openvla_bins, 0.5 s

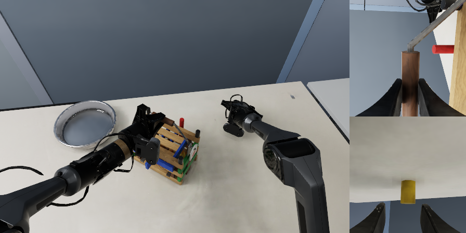R 288 -31 955, 40 -9 91, -86 -39 33, 36. L -43 9 667, 65 -43 63, -10 77 63, 18. Camera 746, 0 -65 -76

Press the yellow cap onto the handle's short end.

133 128 137 128 128 128 89 128 128 128 128 128 128 9
